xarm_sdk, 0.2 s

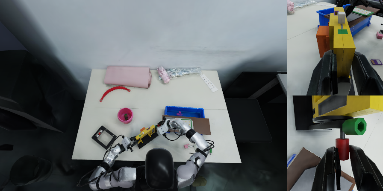R 324 -40 120, 15 56 -81, 69 53 50, 17. L 220 111 134, 58 -80 -17, -80 -60 8, 21. Camera 15 51 1146, 47 3 -88, 4 -100 -1
right.set_servo_cartesian([324.2, -39.5, 119.9, 148.5, -17.9, 138.0])
right.set_gripper_position(180)
left.set_servo_cartesian([219.9, 111.1, 133.9, 155.3, -79.2, -28.9])
left.set_gripper_position(223)

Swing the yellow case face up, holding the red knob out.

right.set_servo_cartesian([325.9, -41.5, 119.9, 148.5, -17.7, 137.4])
right.set_gripper_position(0)
left.set_servo_cartesian([225.3, 117.4, 130.2, 122.1, -70.5, 3.2])
left.set_gripper_position(104)
